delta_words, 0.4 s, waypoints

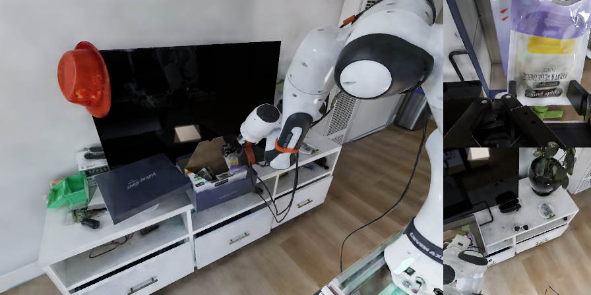R 49 529 793, -28 80 53, -90 -4 -43, 58. Camera 1229, 0 53 85, 100 -1 0

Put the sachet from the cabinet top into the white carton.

R left 49 down 3 near 20 ccw 3 tipright 1 close 39
